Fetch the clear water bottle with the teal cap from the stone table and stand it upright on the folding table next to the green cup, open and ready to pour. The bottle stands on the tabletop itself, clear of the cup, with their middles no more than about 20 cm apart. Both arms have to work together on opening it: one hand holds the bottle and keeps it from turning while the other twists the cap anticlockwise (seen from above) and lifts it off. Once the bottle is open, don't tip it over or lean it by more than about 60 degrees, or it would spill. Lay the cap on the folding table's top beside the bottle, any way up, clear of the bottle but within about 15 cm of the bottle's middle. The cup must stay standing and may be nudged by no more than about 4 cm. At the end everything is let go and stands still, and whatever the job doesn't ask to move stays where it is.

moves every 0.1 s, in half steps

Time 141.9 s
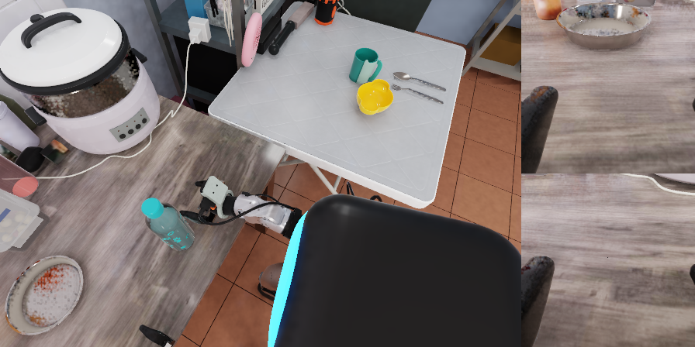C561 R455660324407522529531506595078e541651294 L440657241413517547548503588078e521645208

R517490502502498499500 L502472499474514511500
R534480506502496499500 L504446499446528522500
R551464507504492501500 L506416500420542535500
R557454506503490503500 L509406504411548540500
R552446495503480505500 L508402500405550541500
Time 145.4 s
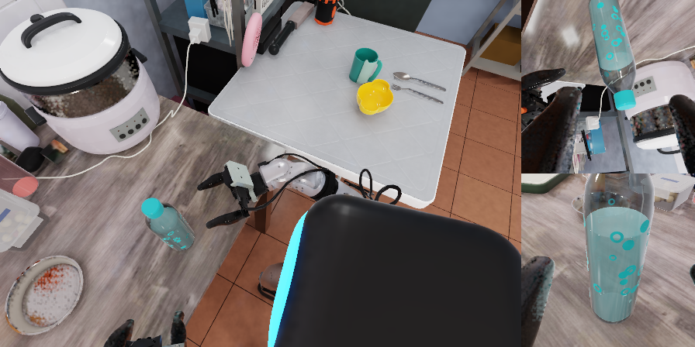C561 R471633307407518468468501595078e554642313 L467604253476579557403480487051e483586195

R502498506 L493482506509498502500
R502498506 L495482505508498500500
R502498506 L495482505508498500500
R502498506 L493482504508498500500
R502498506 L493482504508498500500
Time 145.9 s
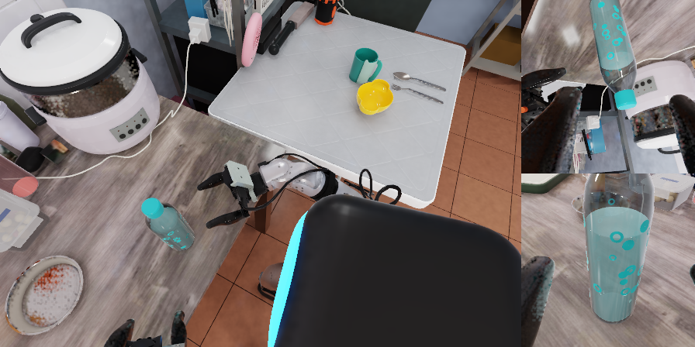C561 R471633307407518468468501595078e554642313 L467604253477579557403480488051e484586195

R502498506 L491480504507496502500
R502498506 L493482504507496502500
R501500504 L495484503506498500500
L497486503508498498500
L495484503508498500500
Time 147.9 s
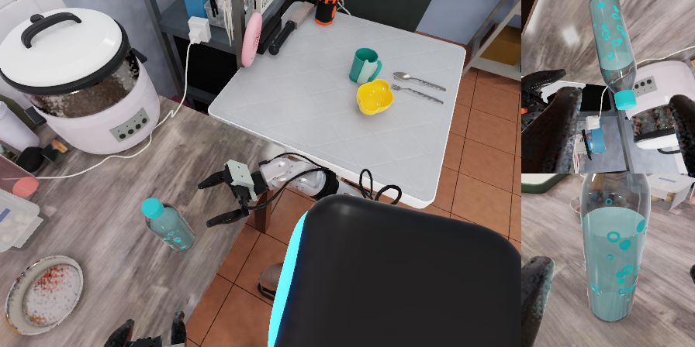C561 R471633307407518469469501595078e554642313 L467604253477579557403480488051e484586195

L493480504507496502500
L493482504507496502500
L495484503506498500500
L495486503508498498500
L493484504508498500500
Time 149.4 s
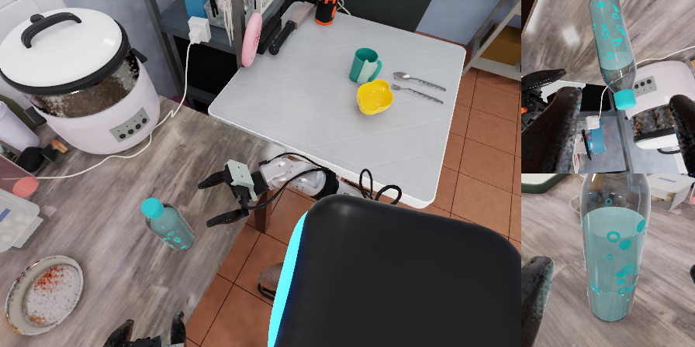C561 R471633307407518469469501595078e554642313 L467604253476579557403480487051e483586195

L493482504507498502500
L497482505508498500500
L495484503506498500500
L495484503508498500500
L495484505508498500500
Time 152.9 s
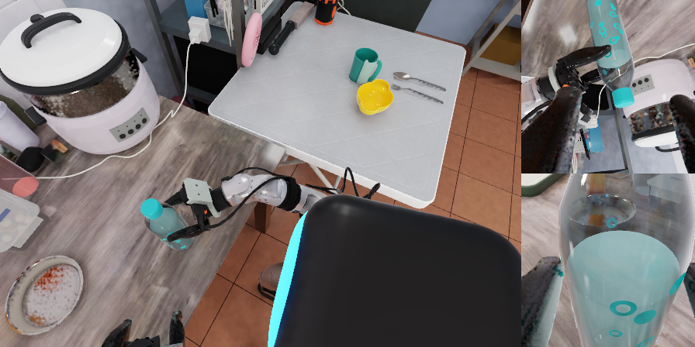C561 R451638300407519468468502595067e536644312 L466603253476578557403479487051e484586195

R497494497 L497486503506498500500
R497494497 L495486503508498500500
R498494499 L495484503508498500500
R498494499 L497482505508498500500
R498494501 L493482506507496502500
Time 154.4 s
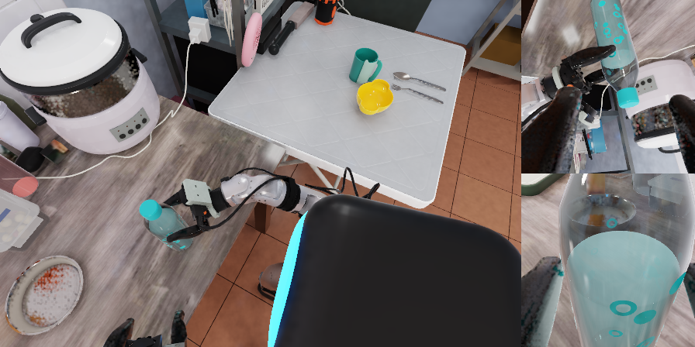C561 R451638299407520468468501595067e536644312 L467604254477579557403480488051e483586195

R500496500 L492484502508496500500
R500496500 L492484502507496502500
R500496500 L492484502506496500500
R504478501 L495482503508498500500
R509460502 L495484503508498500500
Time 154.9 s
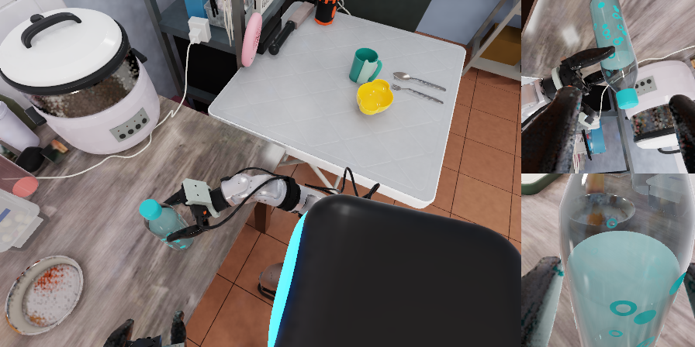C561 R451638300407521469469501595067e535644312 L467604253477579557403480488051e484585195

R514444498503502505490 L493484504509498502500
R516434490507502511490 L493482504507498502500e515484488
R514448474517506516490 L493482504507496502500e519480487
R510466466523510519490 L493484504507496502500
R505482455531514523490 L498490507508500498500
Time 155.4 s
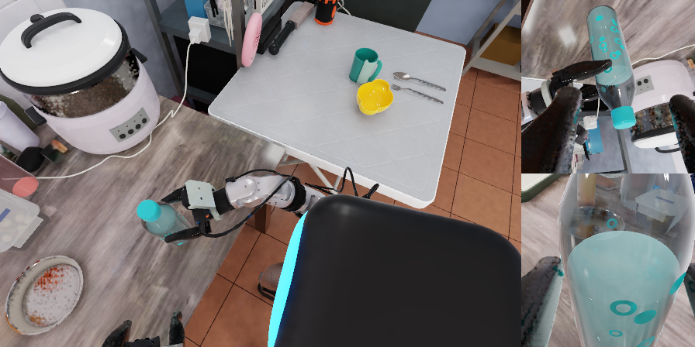C561 R453629296404517477475489596067e534644312 L466603253476579557403479487051e486583193

R504492451536516526490 L497486505508498500500
R503492448537518530490 L495484505508498500500e514486492
R502486446537518532490 L493482504508498500500e518482491
R502486446537516530490 L495486505506498498500
R504488445537518530490 L493488506506498500500
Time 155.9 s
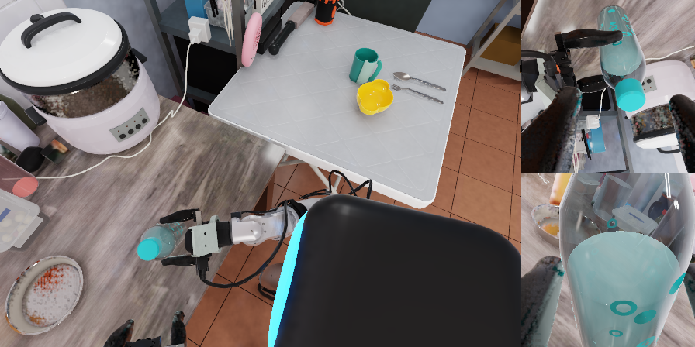C561 R454631286400507494492458591067e535646309 L467603253477579557403480487051e488581192

R505486447537518530490 L491486506507498502500
R503488450535518530490 L494488508508498500500
R505490462529514524490 L490492511507498502500e508492498
R503492472523512519490 L489494515507498502500e506492498
R503488487514508513490 L490498517508498500500
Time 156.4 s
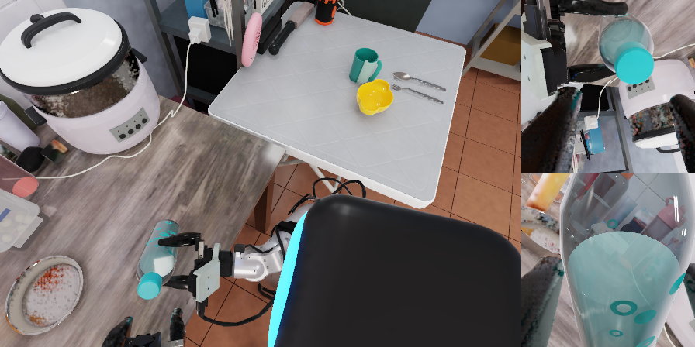C561 R454631277400493503506439579067e532647305 L466605254475578557403479487051e488581192

R503486495505506511490 L490502517508498498500
R502486501500504508490 L490500519508498500500
R502484501500502508490 L490498519506498500500
R502486501500502506490 L490498519506498500500
R502486501500502506490 L490496517508498500500
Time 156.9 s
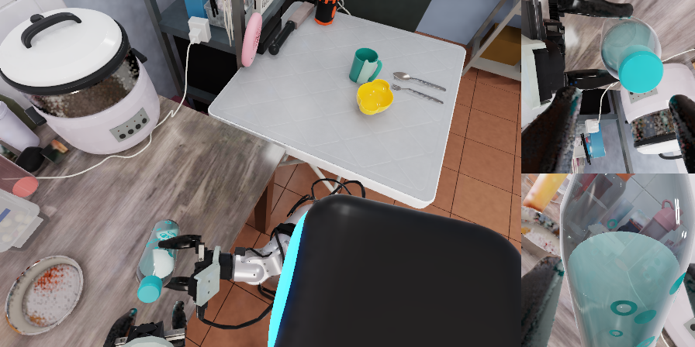C561 R454631277400492504508438578067e531648305 L465608257476579557403480487051e487582193

R502486501500502506490 L488492516509498502500
R502486501500502506490 L489490513509498502500
R502484501500502506490 L491488513507498502500
R502486501500502506490 L490486509507496502500
R502488501500502506490 L492484508507498502500
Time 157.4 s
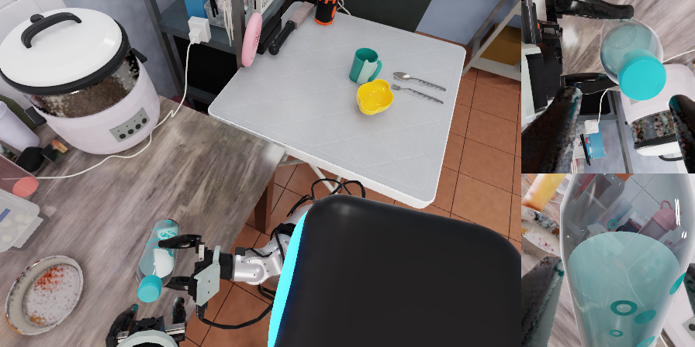C561 R454631277400491504508437577067e531648304 L465610258476579557403480487051e486582194

R502486499500502506490 L491482506509498502500
R501488502500502506490 L494482508509498502500
R501488502 L491482506509498502500
R501490502 L491480506507496502500
R501490502 L491480506507496502500
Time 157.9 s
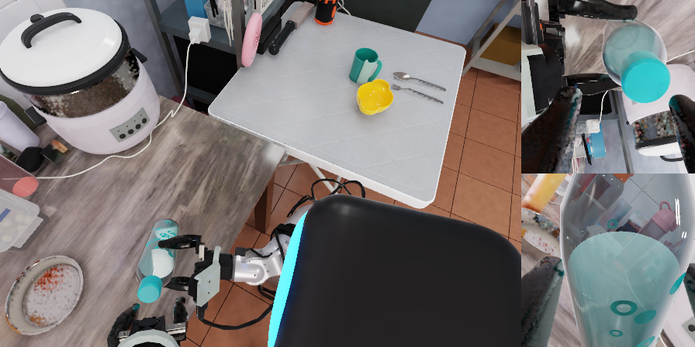C561 R454631277401491504509437578067e531648304 L465610258477579557403480488051e486582194

R501490502 L491480504507496502500
R501490502 L491482506508498500500
R501490502 L491480506509498502500
R501488502 L489480507509496502500
R501488502 L487478505507496504500
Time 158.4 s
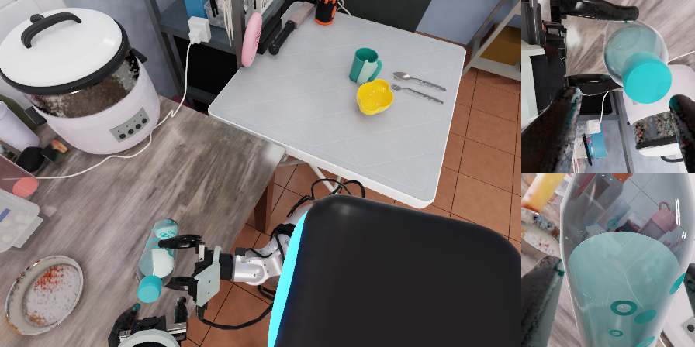C561 R454631277401490504509437577067e531648304 L465610258478579557403481488051e485582194

R501490502 L489480505507496504500
R500492500 L489480505507496502500
R502492499 L491480506509496502500
R500492500 L491480506509498502500
R500492500 L491480506509498502500
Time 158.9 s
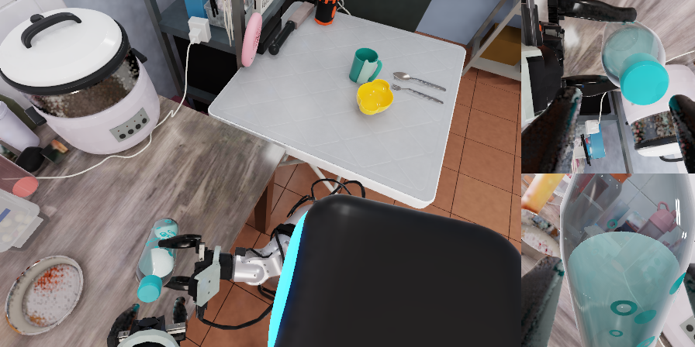C561 R454630277401490504510437577067e531648304 L465610258477579557403481488051e485582194

R500492500 L491480506507498502500
R502492499 L489478505507496504500
R500492500 L489478505507496504500
R500492500 L489478505509496504500
R502492499 L489480507509496502500
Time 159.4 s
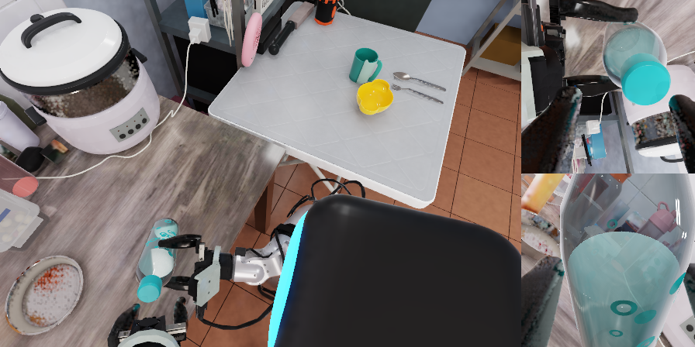C561 R454630277401490504510437577067e531648304 L465610258477579557403481488051e485582194

R502492499 L489480507509496502500
R500492500 L491480506507498502500
R500492500 L491480506507498502500
R500492500 L481484515507498502500
R500492500 L469490523509498504500
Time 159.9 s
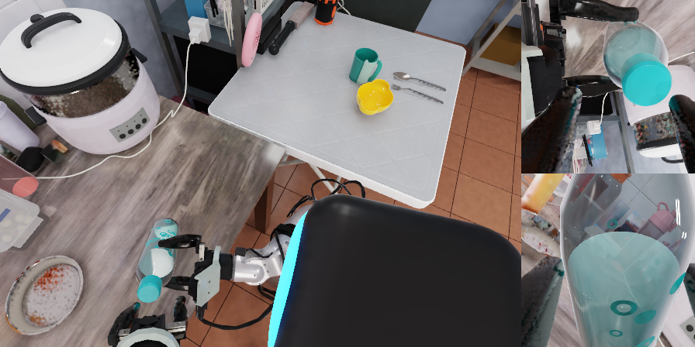C561 R454630277401490504510437577067e531648304 L464611259478579557402481489051e485583195

R500492500 L460496529509498504500
R501494502 L458498529509498504500
R501496502 L465500532507496504500
R501494498 L466504529507494504500
R503488489497494505490 L472502526507494504500
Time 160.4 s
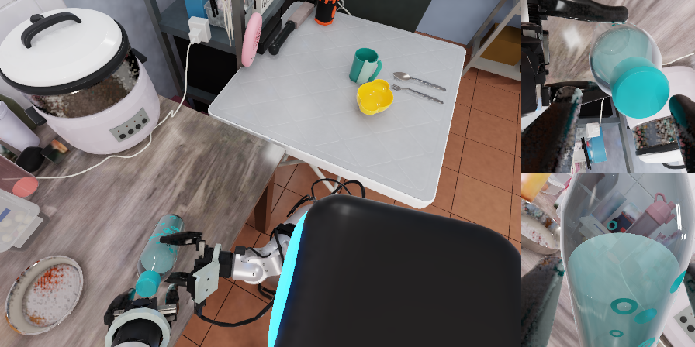C561 R454632279401492508511435575067e532648304 L460615264478579557402481489050e481585199

R504484484496492507490 L479500522509496504500
R503480481494490508490 L488494518509498502460
R503478481492490510490 L493490514508500500460
R501476481494490510490 L505490513507504494464
R501472479492490510490 L505492513505504497480
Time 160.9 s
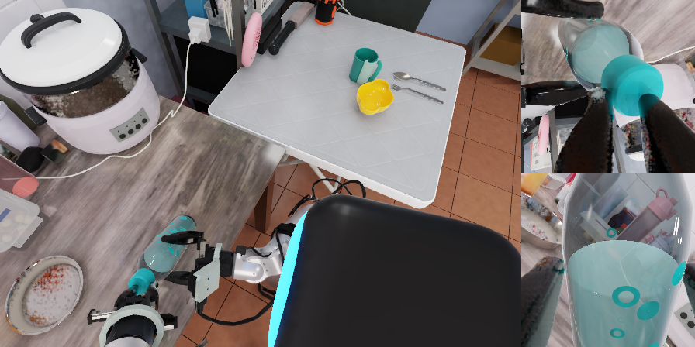C561 R454633280401494509511435575067e532648305 L456616265473577557404477486015e480586200

R501472479492490510490 L505492513505504497485
R501472479492490510490 L505492513505504497486
R501472479493490512490 L505492513505502497486
R502472477493490512490 L505492513505502497490
R502472477493490512490 L505492511505502497490
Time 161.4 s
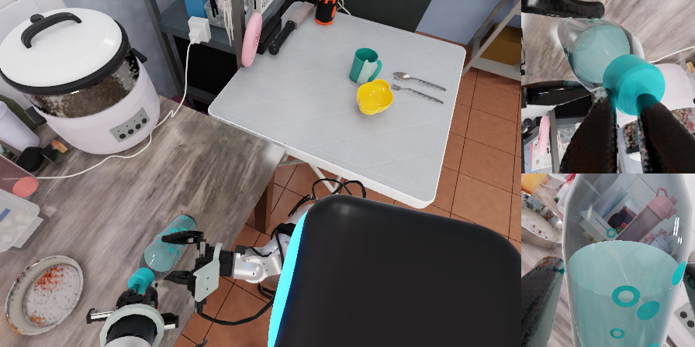C561 R454633280401494509511435575067e532648305 L456616265473577557404477486013e480586200

R502472477492490510490 L505490511505502495490
R502472477492490510490 L505490511505502495490
R502472477492490510490 L507492511505504495490
R502472477493490512490 L507492513507504496490
R502470477493490512490 L505492511507502496490
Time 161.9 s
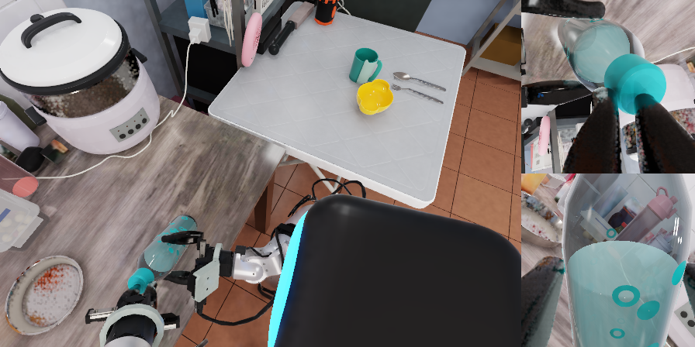C561 R454633280401494509511435575067e532648304 L456616265473578557404477486010e480586200

R503472479495490512490 L505492511507502496490
R503472479494490510490 L505492511505502497490
R503472479495490512490 L505492511505502497490
R503472479495490512490 L505492511505502497490
R501472479493490512490 L505490511505502497490
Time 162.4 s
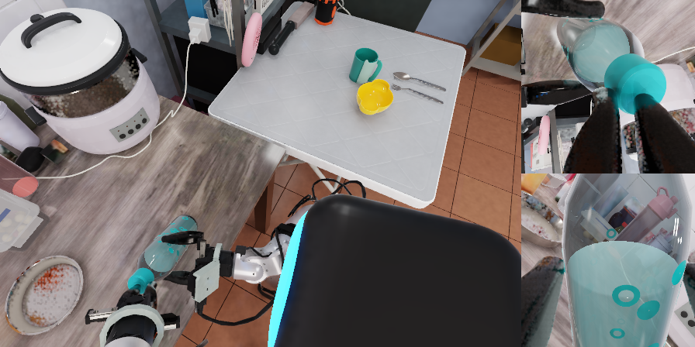C561 R454634280401494509511435575067e532648304 L456616265473578557404477486010e480586200

R501472479495490512490 L505490513505502497491
R501472479495490512490 L504492514505502497491
R501472479495490512490 L504492514507502496491
R501472479495490512490 L505492513507504496491
R501472479494490510490 L505492513507504496491
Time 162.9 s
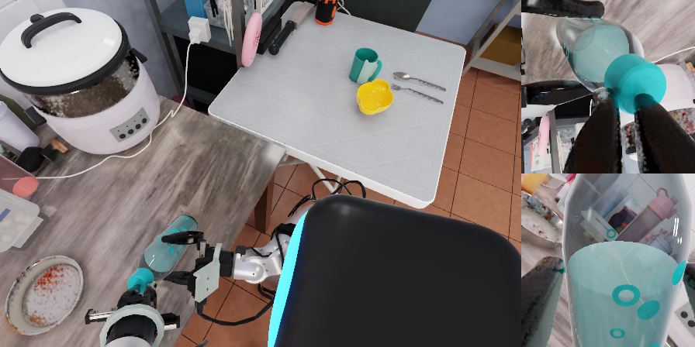C561 R454634280401494509511435575067e532648304 L456616265473578557404477486010e480586200

R501472479493490512490 L505492511507502496491
R501472479495490512490 L505492513505502495491
R501472479493490512490 L507482504505502497514
R501472479495490512490 L512472497505502497500
R501472481494490510490 L510464489507504496522
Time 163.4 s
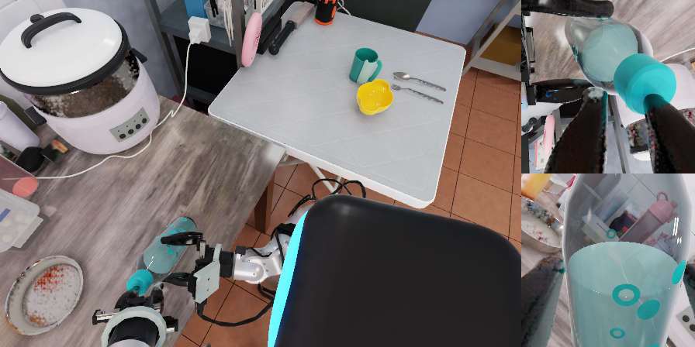C561 R454632279401492507510436576067e532648304 L458614264476578558403479488025e481585199

R502478485496494507490 L500458484506500498514
R502484491495496505490 L492456484506498500531
R501492498 L481456484505496503525
R499502504 L482460492507496504513
R498508507 L481464497508496506500
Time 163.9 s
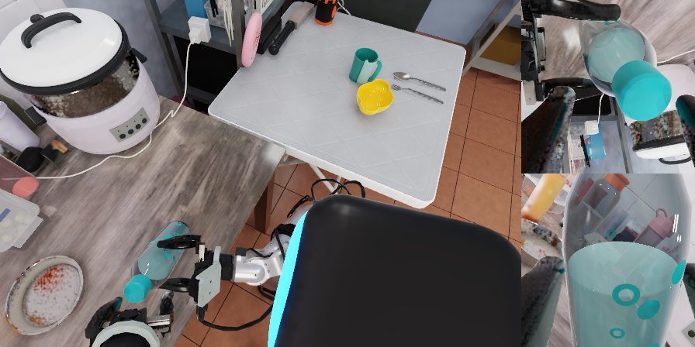C561 R454628276401487503510439579067e531648304 L459610260479579557402482490059e483583197

R498510509 L485472500509496504500
R500512508503504497490 L486472502509496504500
R500512508503504497490 L486474504509496504500
R498512509503504495490 L487476505507496504500
R498516509503504495490 L487476505508496506500
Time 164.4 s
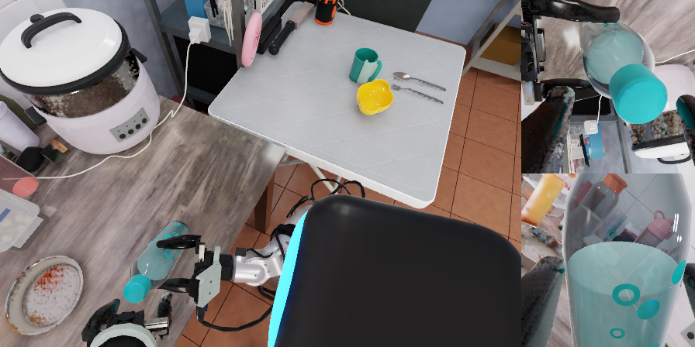C561 R454627276401486503511440579067e531648304 L459610260479579557402482489059e483583197

R498516509503504495490 L487476505508496506500
R498516509503504495490 L489476505509498504500
R499516511502504493490 L489476505509498504500
R499516511502504493490 L489476505509498504500
R500514508503504495490 L489478505507496504500
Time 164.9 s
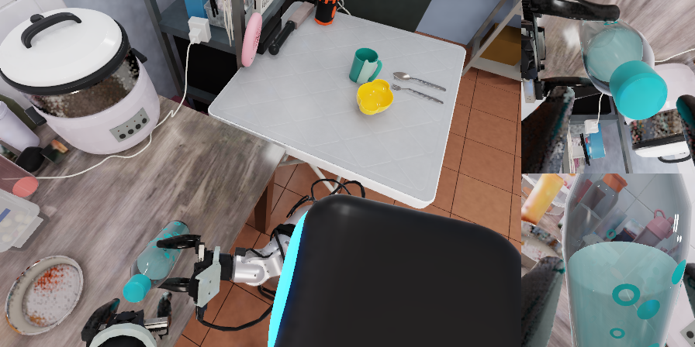C561 R454628276401486503511439579067e531648304 L459610260479579557402482490059e483583197

R500512506503504495490 L488478503507496504500
R500512506503502495490 L488478503507496504500
R500512506503502495490 L489478505509498504500
R500510506 L489478505509496504500
R499510504 L489476505507496504500
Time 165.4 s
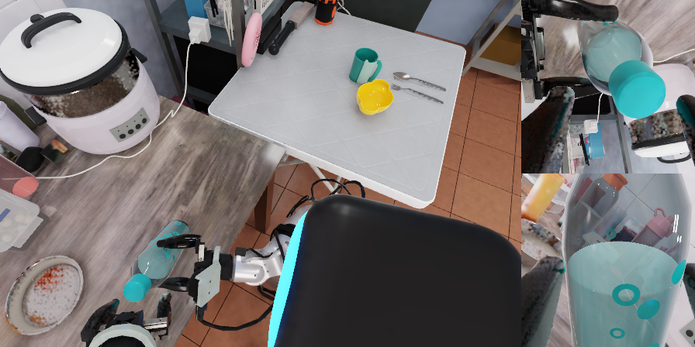C561 R454628276401487504511439578067e531648304 L458610260479579557402482489059e483583197

R499510504 L489476505507496504500
R500510506 L491478506507498504500
R500510506 L491478506509498504500
R499510504 L491478506509498504500
R500510506 L491478506509498504500
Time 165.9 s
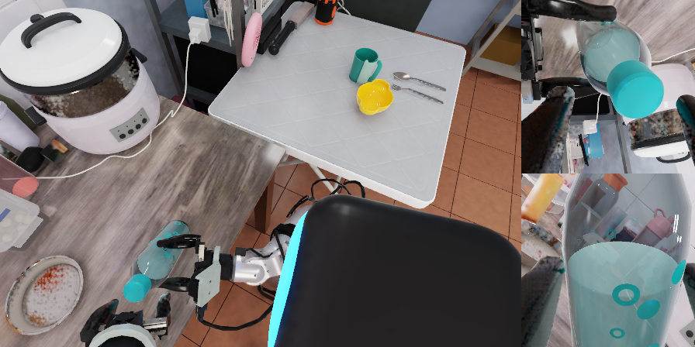C561 R454628276401487503511439578067e531648304 L458610260478579557402481489059e483583197

R500510506 L491478506507498504500
R500510506 L491478504507498504500
R500510506 L491478504507498504500
R500510506 L482472509515500502509
R499510504 L471468514521502503509
R499508504 L469472514519500503505
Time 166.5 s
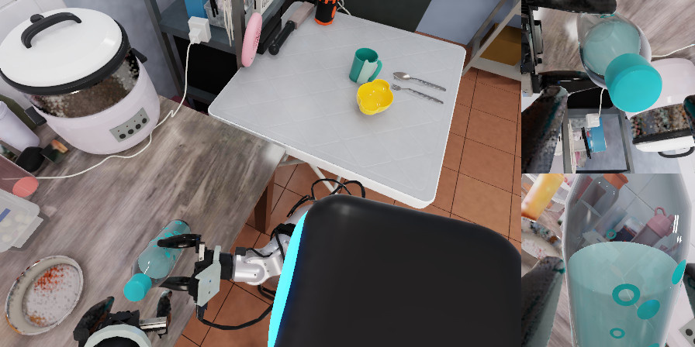C561 R454629277401488504511438578067e531648304 L457609261481577561402483490067e483584196

R501506502 L474480513514498507500
R501504502 L482490517510496506500
L483498523507496504500
L488498524507498504494e496494509
L487498522507496502494e498492507
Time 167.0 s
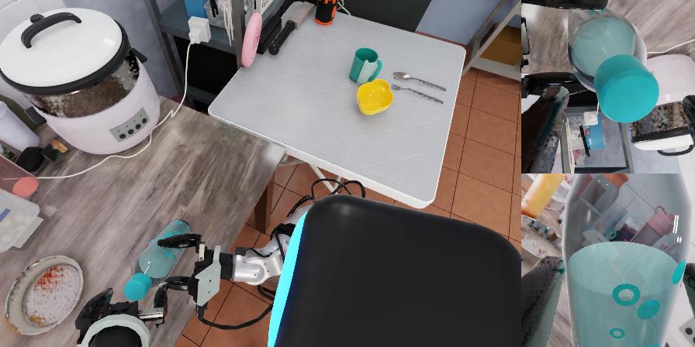C561 R454629277401488504511438578067e532648304 L455612264479576562402481490064e482585198

L488494518509496502494
L487492514509496502500
L488484511509498502460
L490482509509498502460
L489478507509498502460
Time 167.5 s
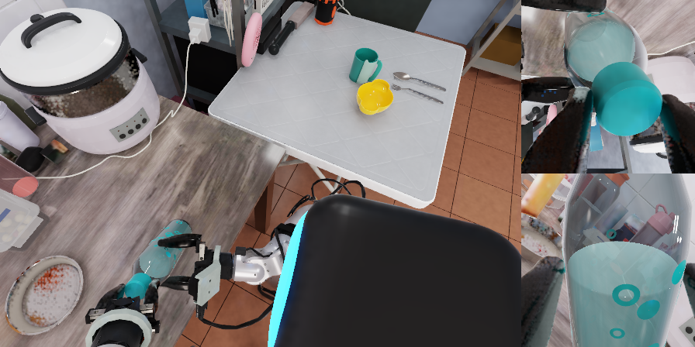C561 R454629277401489504510438578067e532648304 L454614265479576562402482489037e481585198

L494478508509498502464
L491478506507498502464
L492478508507498502464
L491478506507498502490
L491476506509498502490
L493476506509498502490
L493478506509498502490
L491476506507498504490
L491476506507498504490
L491476506507498504490
L493478506507498502490
L493478506507498502490
L493476506507498502490
L493476506507498502490
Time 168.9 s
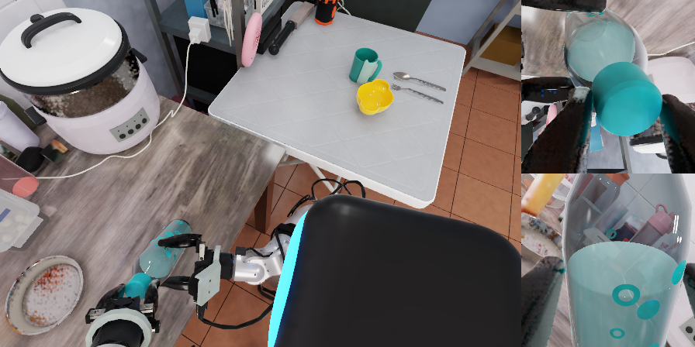C561 R454629277401489504510438578067e532648304 L454614265479576562402482489037e481585199

L494478508509498502490
L492478508509498504490
L492478508509498502490
L494476508507498502490
L493476506507498502490
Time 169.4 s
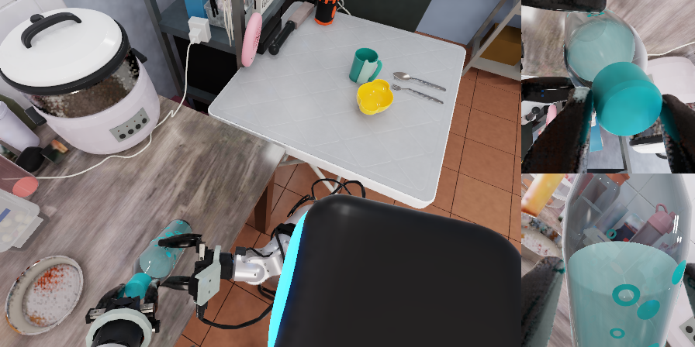C561 R454629277401489504510438578067e532648304 L454614265479576562402482489037e481585199

L498478507509498502490
L502480508509498502490
L508480508509500502490
L512482507509500502490
L512482507508500500490
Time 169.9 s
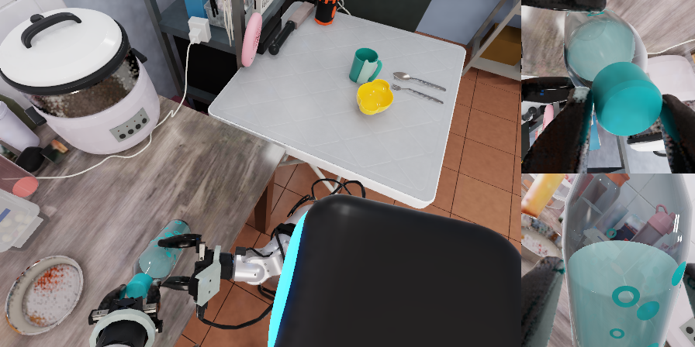C561 R454629277401489504510438578067e532648304 L455614265476575562403480487037e481585198

L515482509506502498490
L513482509506502498490
L511484510507502496490
L511484510507504496490
L509484510507504496490
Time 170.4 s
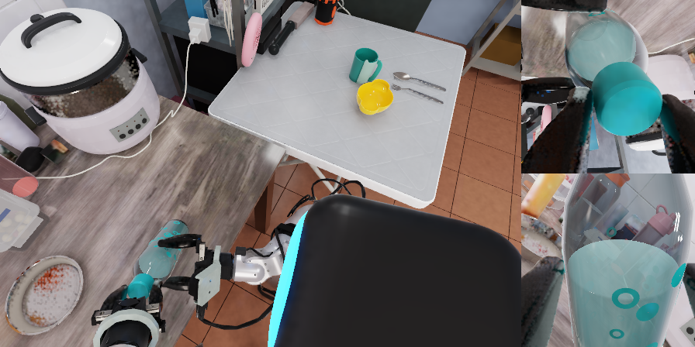C561 R454629277401488504510438578067e532648304 L456614265475575562403479486037e482585198

L509484510507504496490
L509482510507504496490
L509482510507504496490
L509484510507504496490
L509484510507504496490
L509482510507504496490
L509482510507504496490
L509482510507504496490
L509482510507504496490
L515484509507504496490
L519488510507504496490
L521492509505502497490
R500504500 L523494509
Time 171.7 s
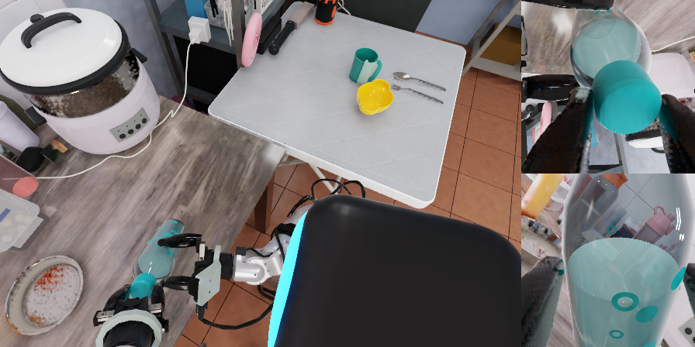C561 R454629277401488504511438578067e532648304 L457614265475574563403479485035e482585197

L521494509503504497490
L517492508503506497490
L515494509503506497490
L515494509503506497490
L515492509503506497490
L513494509503506497490
L513494509503506497490
L513494509503506497490
L513494509503506497490
L513494509503506497490
L513494509503506497490
L513494509503506497490
L513494509503506497490
L510492508516472465490
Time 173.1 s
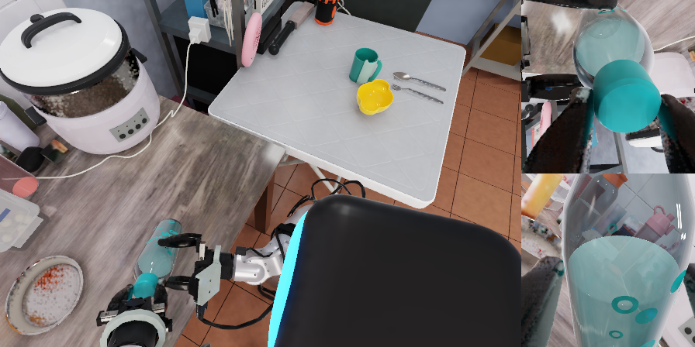C561 R454629277401488504511438578067e532648304 L458614265474574563403481483035e482585197

L508492508527438435490
L506490507535416412490
L502488506536408408490
L502488506538406406490
L501488504538406406490
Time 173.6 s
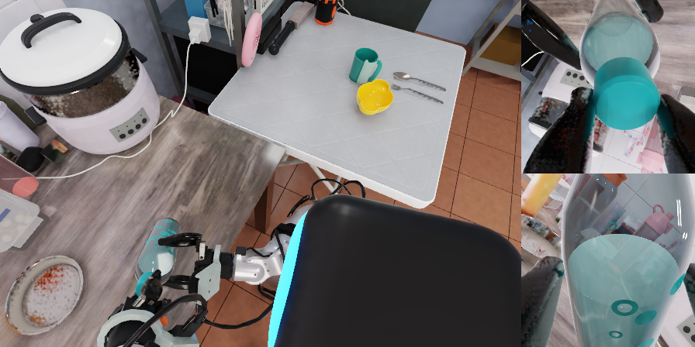C561 R454629277401488505511438578067e532648304 L458614264477574564432535435034e483585196

R499502496 L502486501538404408490
R501502496 L504484499536404408490
R500504494 L506484498537404410490
R501504489 L506486498535406410490e503504495
R501504487499494498490 L507484494533406411490e498502501
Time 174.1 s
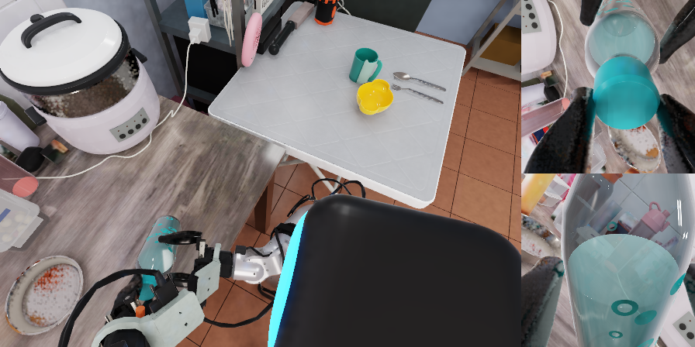C561 R454629279401487507513438577067e532648304 L460613263478571567537569438033e485585193

R501504487 L507478494533408413490
R501504487 L508476492534408415490
R502508491 L510474489534408415490
R501506489 L511470487521442445490
R501506489 L510466483510476475490
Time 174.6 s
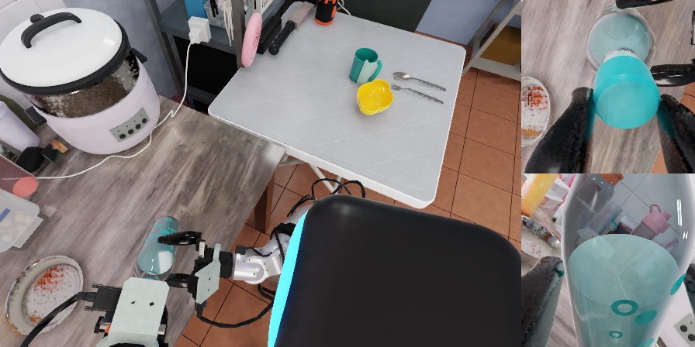C561 R454629278401488506512438577067e531648304 L463610261476571567592538492033e484584194

R502506491 L506472492507498496490
R502498493 L498484494
R501496496 L498490499
R501496496 L497492497
R501496498 L497492497
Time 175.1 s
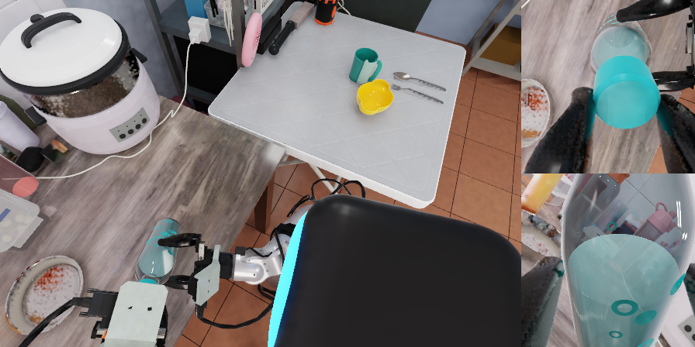C561 R454630277401489505510437577067e532648304 L463608260476569568592538493033e485583194

R503496497 L497494497
R503496497 L498494499
R503494495 L498494499
R503494495 L498494499
R503494495 L496494499
R501494498 L496494499
R501494498 L496492499
R501494498 L498494499
R501490527485506498490 L497492497
R500486556472512495490 L497490495
R497484592456522491490 L498488492
R496482611449526486490 L500486494
